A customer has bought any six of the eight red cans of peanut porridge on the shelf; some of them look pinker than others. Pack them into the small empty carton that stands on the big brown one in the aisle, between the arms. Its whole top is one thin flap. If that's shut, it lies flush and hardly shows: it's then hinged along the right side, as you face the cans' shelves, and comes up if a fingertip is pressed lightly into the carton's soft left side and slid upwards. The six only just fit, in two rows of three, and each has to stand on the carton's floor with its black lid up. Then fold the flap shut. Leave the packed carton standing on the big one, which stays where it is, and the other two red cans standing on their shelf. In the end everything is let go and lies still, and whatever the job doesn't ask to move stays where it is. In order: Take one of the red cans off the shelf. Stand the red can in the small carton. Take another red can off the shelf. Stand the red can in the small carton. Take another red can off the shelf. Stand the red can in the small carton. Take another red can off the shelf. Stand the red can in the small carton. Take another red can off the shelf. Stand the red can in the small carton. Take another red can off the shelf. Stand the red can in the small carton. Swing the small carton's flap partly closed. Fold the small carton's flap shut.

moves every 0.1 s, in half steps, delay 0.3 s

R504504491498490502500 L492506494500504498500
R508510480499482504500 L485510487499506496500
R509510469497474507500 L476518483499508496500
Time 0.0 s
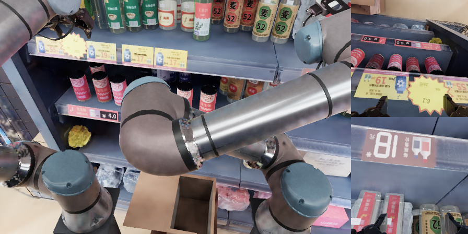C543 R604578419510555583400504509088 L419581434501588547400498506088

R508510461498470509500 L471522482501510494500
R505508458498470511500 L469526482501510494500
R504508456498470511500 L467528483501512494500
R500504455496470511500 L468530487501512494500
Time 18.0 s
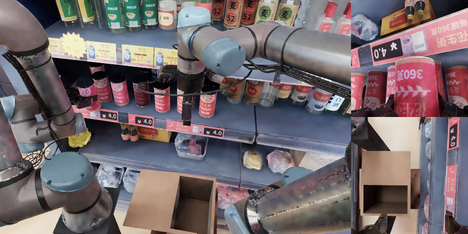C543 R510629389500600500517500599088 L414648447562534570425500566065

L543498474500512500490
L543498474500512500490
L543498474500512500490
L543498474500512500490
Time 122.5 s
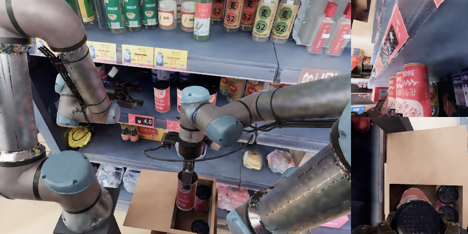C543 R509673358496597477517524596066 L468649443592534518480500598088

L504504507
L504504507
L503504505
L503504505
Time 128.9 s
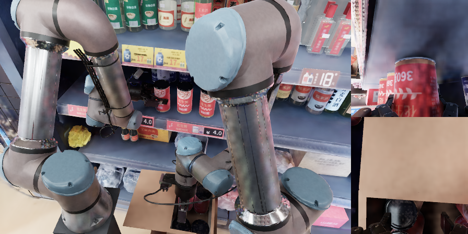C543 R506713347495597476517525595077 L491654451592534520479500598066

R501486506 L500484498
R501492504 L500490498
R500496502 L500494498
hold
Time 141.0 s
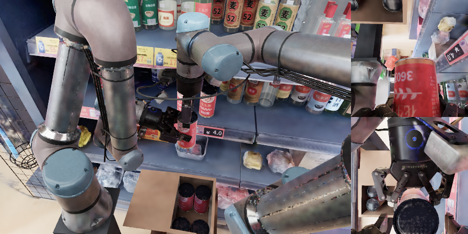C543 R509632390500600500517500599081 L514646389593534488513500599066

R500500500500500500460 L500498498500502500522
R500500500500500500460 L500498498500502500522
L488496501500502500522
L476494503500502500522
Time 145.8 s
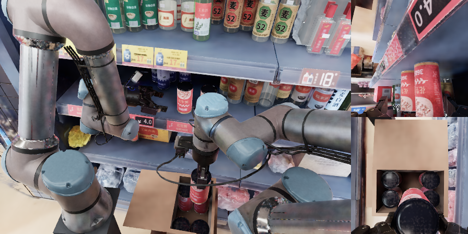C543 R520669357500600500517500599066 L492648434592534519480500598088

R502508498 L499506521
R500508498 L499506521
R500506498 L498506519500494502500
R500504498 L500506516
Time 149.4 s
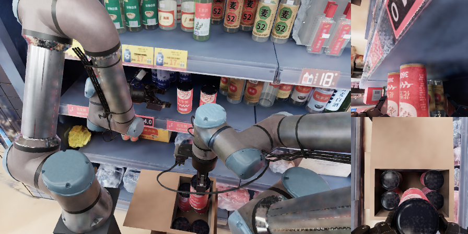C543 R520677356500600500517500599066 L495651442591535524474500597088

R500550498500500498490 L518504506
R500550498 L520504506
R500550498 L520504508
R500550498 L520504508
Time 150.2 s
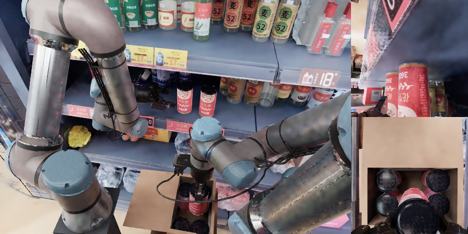C543 R520688356501600500517500598066 L499652444591535524474500597088

R510548498499500496490 L518504506
R512548497 L518504508
R512550497 L520504508
R512550497 L520504508
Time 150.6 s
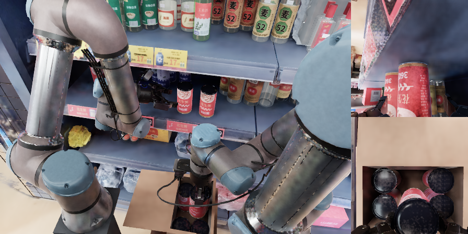C543 R521694356502600499517500598066 L501652445591535524474500597088

R512548497 L520504506
R512548497 L520504506
R510548498 L520504506
R510548498500500498490 L520504506
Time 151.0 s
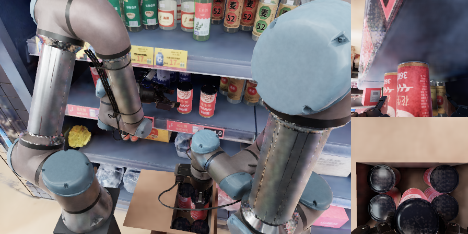C543 R522700356503600499517500599066 L504653445591535524474500597088

R508548498 L520504506
R508548498 L520504506
R506548499 L520504506
R504550499 L520504508
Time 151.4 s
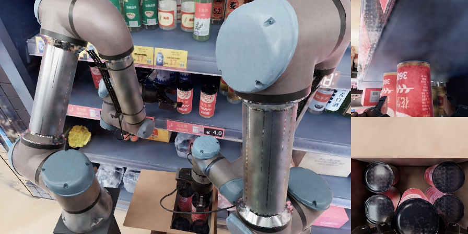C543 R523705355503600499517500599066 L506653446591535524474500597088

R502548498 L518504506
R502542498 L518504506
R500536500 L518504506
R500526500 L520504506
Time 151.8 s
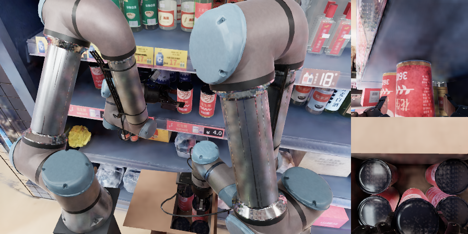C543 R523711355504600499517500599066 L508654446591535524474500597088

R500518500 L520504506
R500512500 L520504506
R500506500 L520504506
R500504500500500500514 L520504506
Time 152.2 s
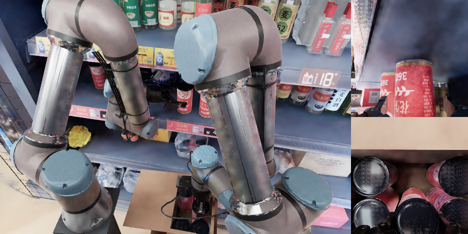C543 R523716355504600499517500599066 L510654447591535524474500597088

R500502500500500500511 L518504506
R500500500500500500511 L513502505
R500500500500500500511 L509502504
R500500500500500500510 L507500503500498500460
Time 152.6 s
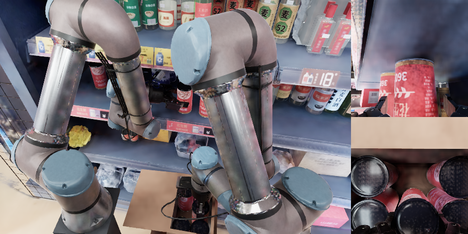C543 R523717355504600499517500599066 L513655448591535524474500597088

L505500503500498500460
R500490500 L502500502500498500460
R500482500
R500474500 L500500500500500500460
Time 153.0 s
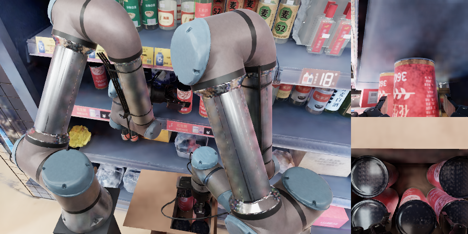C543 R523717355504600499517500599077 L514655448591535524474500597088

R500470498 L500500500500500500460
R500470498 L500500500500500500460
R500472498 L500500500500500500460
R500476498
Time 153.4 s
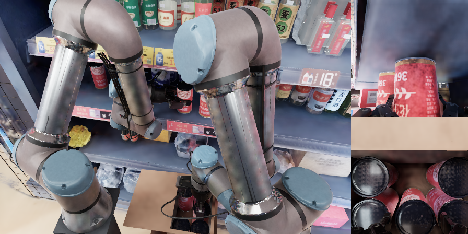C543 R523716356504600499517500599077 L514655448590535525473500596066

R500472498 L500488500
R500466498 L500476500
R500460498 L500466500
R500456498 L500454500
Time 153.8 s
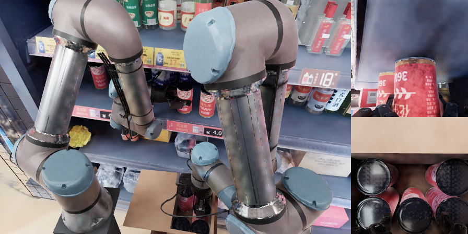C543 R523713356504600499517500599077 L514655448590535525473500596066

R500464498 L500462500
R500476500 L500472500
R500486500 L500482500
R500492500 L500488500
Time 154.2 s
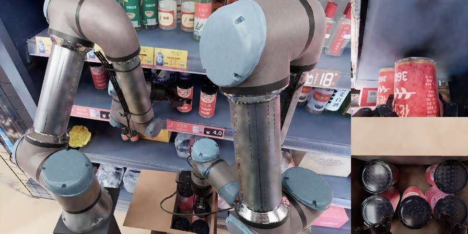C543 R523709355504600499517500599077 L514653448590535525473501596066

L500492500
hold
hold
hold
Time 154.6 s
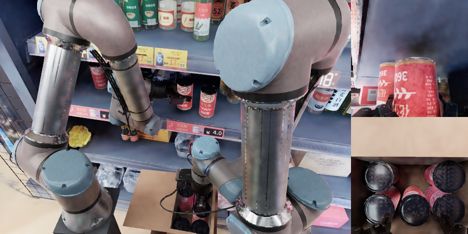C543 R523706355504600499517500599077 L514650448590535525473500596066

hold
hold
hold
hold
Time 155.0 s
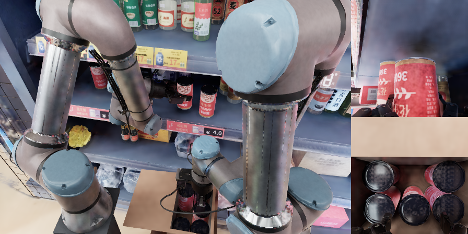C543 R523705355504600499517500599077 L514649448590535525473500596066

L500504500
hold
hold
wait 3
R498488500
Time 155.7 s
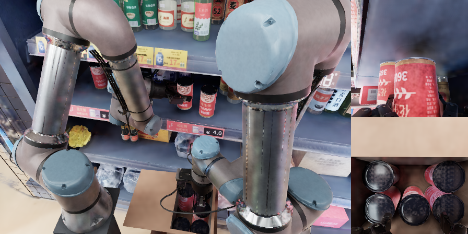C543 R523705355504600499517500599077 L514649448590535525473500596066

R498476502
R497466503
R497458503
R495456505
R495454507
R494454512500500500511
R493454514500500500511
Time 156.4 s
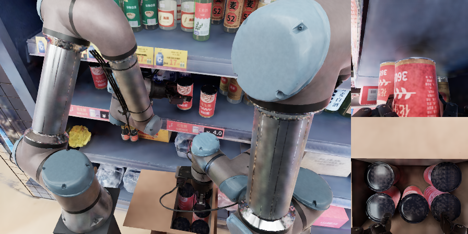C543 R523702356504600499517500599077 L514649448590535525473500596066

R493454516500500500511
R494454518500500500511
R494454518
R494452518
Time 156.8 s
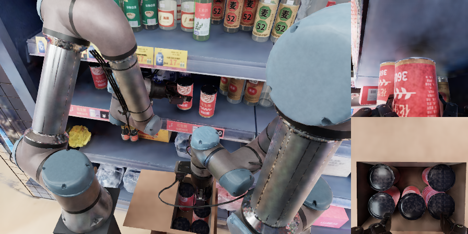C543 R522697357504600499517500599081 L514649448590535525473500596066

R492452518
R494454518
R492454520
R492456520
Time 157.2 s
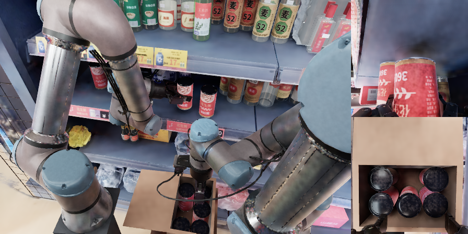C543 R521692359504600499517500599088 L514649448590535525473500596066

R492456520
R492456520
R492454520
R493454522
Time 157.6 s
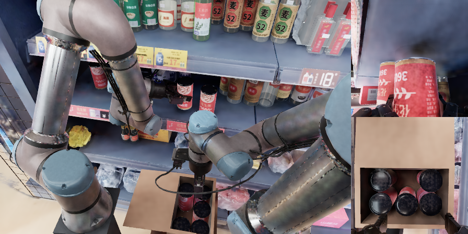C543 R520686361504600499517500599088 L514649448590535525473500596066

R493454522
R495456522
R494456520
R494456520500500502500
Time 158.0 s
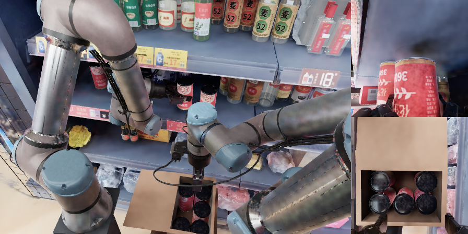C543 R519680364504600499517500599088 L514649448590535525473500596066

R492456520
R493456522
R493454522
R493454522
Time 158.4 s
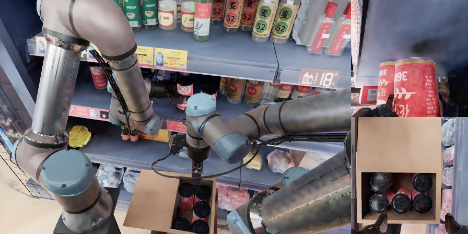C543 R518675366504600499517500599088 L514649448590535525473500596066

R493454522
R492456520
R492456520
R492456520
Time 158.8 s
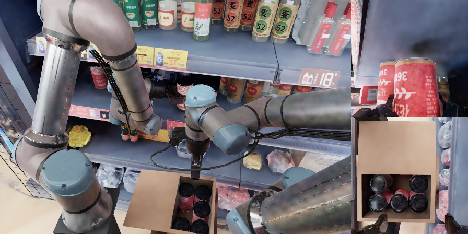C543 R517670369503600499517500599088 L514649448590535525473500596066

R492456520500500502500 L497500488500504500490
R492456520 L497498476
R493456522 L496498464500508500490
R493456522 L494496456500508500490
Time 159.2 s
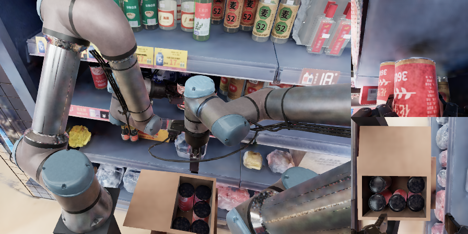C543 R517665371503600499517500599088 L514649448590535525473500596066

R493454522 L495496452500510500490
R492456520 L493496452500510500490
R492456520 L495496450500510500490
R492456520 L497498449500510500490
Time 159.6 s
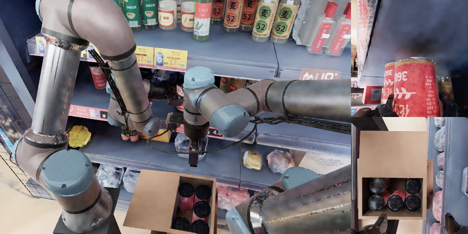C543 R516660374502600500517500599088 L514649445591535523476500597066

R493454522 L499498449500510500490
R493454522500500502500 L499498449500510500490
R493454522 L499498449500510500490
R493454522 L501500449500510500490
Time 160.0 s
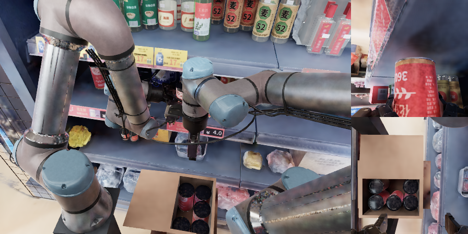C543 R515654377502600500517500599088 L513649439592535519480500598066

R492454520 L501500449500510500490
R492456520 L501500449500510500490
R492456520 L501500449500510500490
R492456520 L501500449500510500490
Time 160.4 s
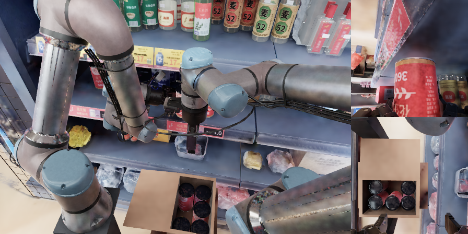C543 R514649379502600500517500599088 L513649433593535515484500599066

R492456520 L501500449500510500490
R493456522500500502500 L501500449500510500490
R493456522 L501500449500510500490
R493456522 L501500449500510500490
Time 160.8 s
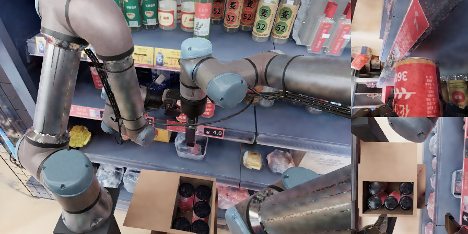C543 R513644382502600500517500599088 L513649427593535511488501599066

R493456522 L501500449500510500490
R492458520 L501500451500510500490
R492458520 L501500449500510500490
R492458520 L501500449500510500490
